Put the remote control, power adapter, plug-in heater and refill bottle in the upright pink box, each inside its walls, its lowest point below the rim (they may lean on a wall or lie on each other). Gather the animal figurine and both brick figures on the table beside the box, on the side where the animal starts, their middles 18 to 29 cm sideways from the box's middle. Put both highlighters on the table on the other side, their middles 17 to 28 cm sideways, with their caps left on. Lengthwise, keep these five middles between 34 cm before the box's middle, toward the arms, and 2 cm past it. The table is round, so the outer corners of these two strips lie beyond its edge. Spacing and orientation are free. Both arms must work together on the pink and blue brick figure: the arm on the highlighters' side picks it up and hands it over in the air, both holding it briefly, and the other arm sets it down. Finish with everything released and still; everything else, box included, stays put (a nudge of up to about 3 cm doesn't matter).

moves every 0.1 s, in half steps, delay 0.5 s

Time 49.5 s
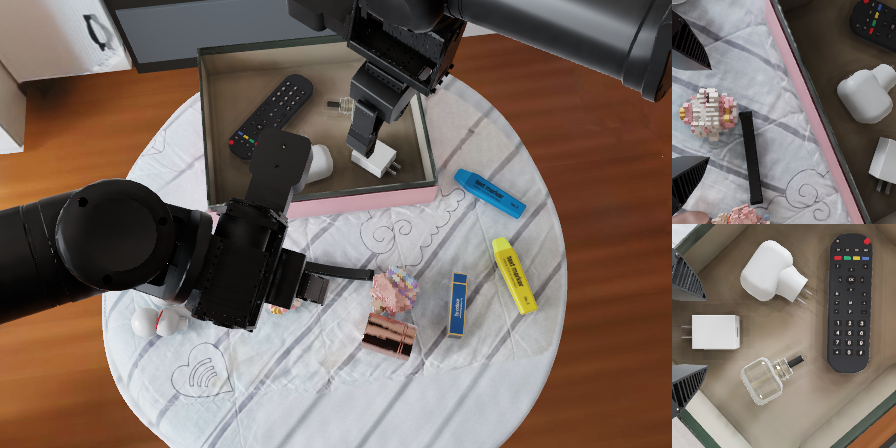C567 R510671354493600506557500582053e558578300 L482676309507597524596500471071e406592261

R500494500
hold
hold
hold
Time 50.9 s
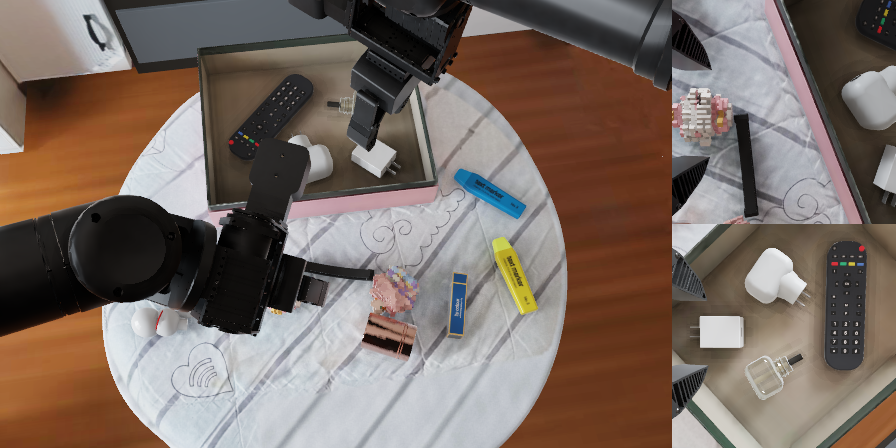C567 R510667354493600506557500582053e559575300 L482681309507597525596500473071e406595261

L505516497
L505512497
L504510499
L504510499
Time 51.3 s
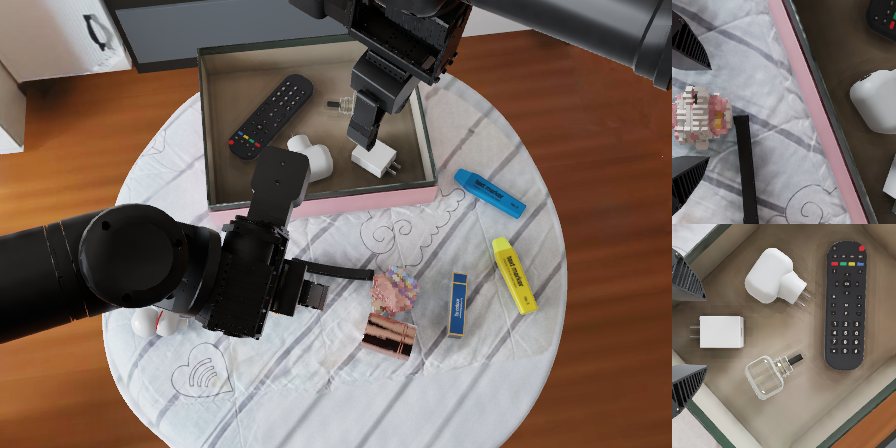C567 R510667354493600506557500582053e559575300 L481685309506597525597500474071e407597261

L504508499500500500460
L505504497500500500460
L504502499500500498460
L500504498498500500460
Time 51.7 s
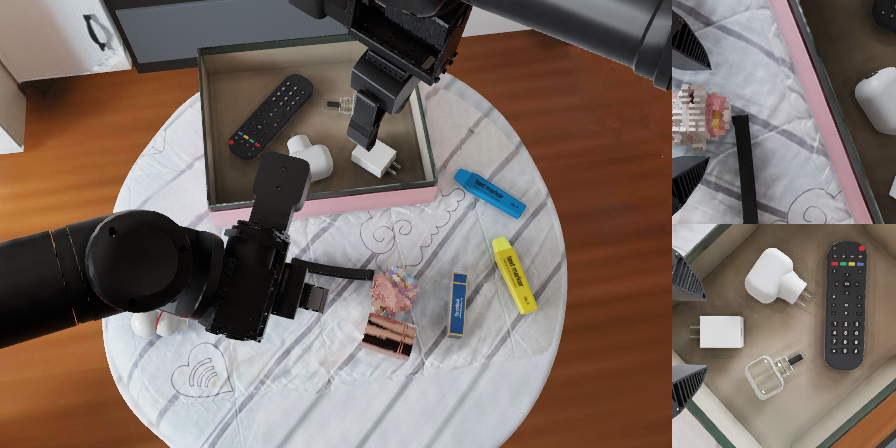C567 R510667354493600506557500582053e559575300 L482687309506597525597500474071e408598261

L499504496498500500460
L498504498500500500460
L500504498
L501504496
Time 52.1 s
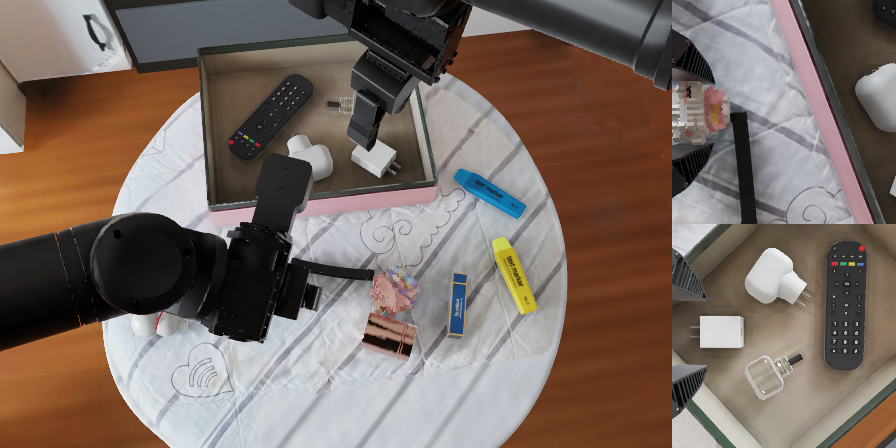C567 R510667354493600506557500582053e559575300 L482688309507597525597500474049e408598261

L501504496
L501504496
L501504496
L501504496
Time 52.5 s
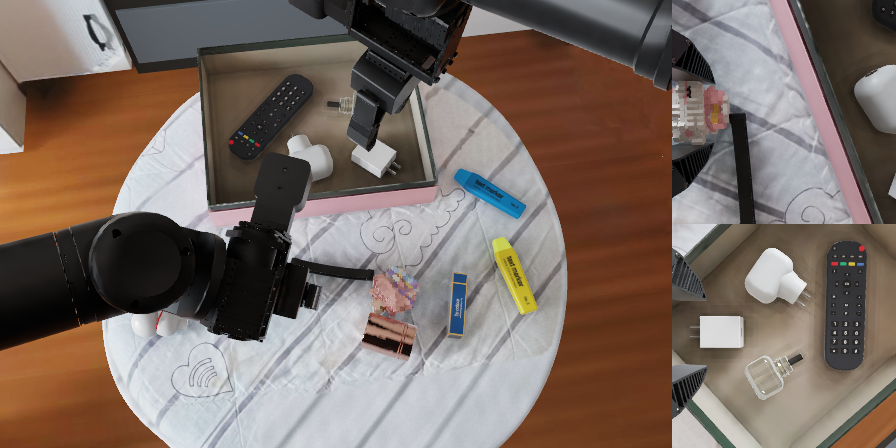C567 R510667354493600506557500582053e559575300 L482688310507597525597500474049e408598261

L501504496
L501504496
L501504496
L501494496
L501484496
L490458488
L480436487
L467446479
L460464470
L453484461
L453490461
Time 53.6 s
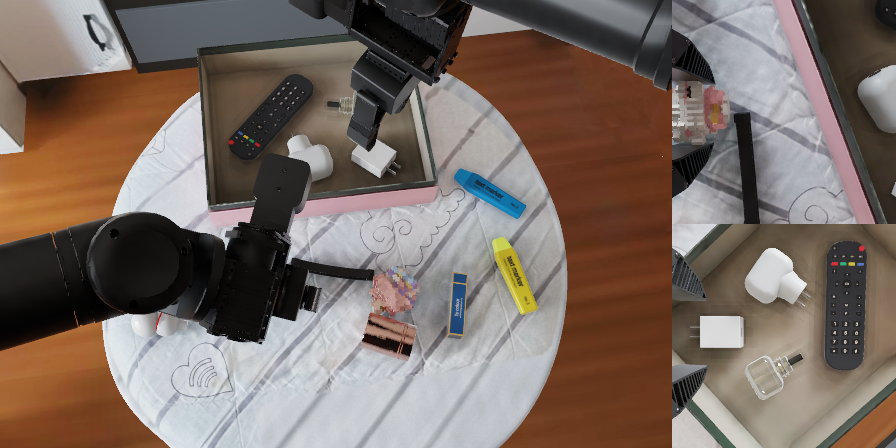C567 R510667354493600506557500582053e559575300 L482686308507597524597500474049e407597260

R502502488498502500500 L454498459
R502504476498504500500e514494502 L454500459e464506442
R504510458496514497508 L452504458e466506440
R510512449497522495508 L454506459
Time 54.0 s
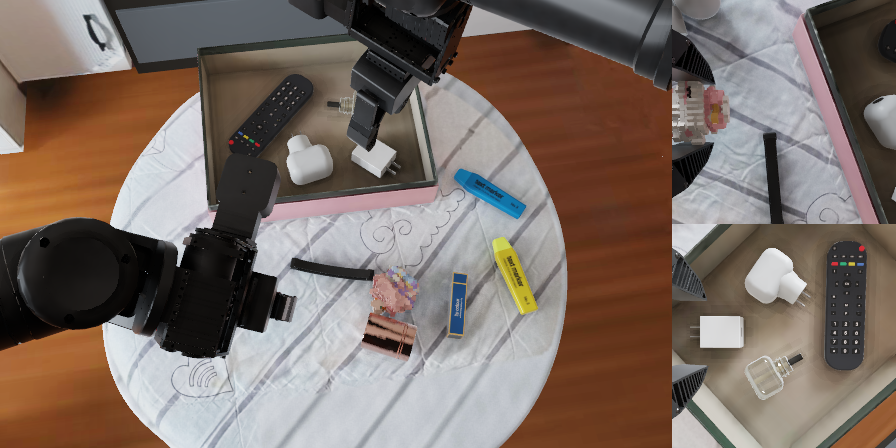C567 R510667354493600506557500582053e559575300 L474678303507597525597500475049e399593253

R507514442494526497513 L457508461
R507516440492526497509 L459514462
R507516442495526495512 L468520469
R511518441495526495509 L476524474
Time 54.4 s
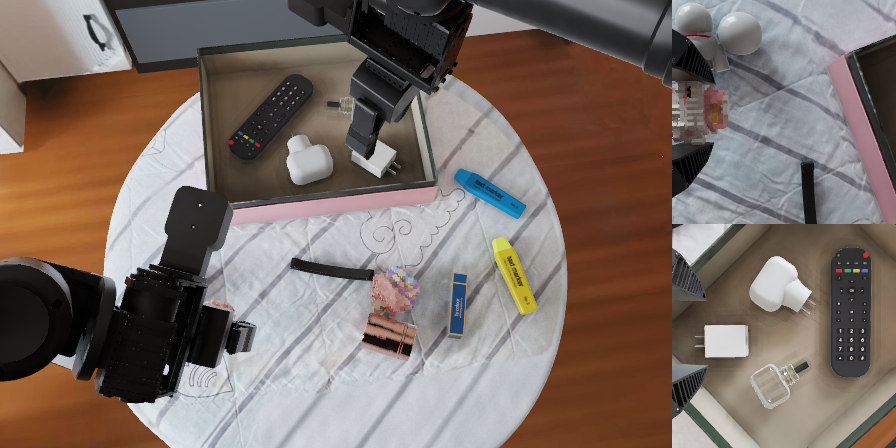C567 R510667351493600505560500580054e561575300 L463678295506597525597500474049e391593242

R513518439493524495512 L485524482
R513516441493524495509 L490526486
R509516439495526495507 L497520493
R509516437495526495500 L498516498
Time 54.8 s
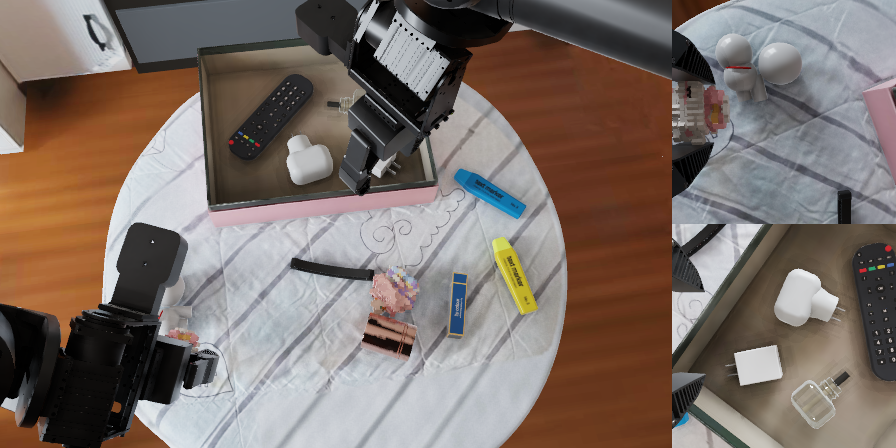C567 R511669339496600502574502567067e569578301 L454681287506597525597500474049e386592231

R509514441495522495500 L500508502500500500518
R508514447495520495500 L502504500498500500518
R507512453494518497500e531528493 L504498503500500500516
R506512456494516497500e531534493 L502498502500500500507
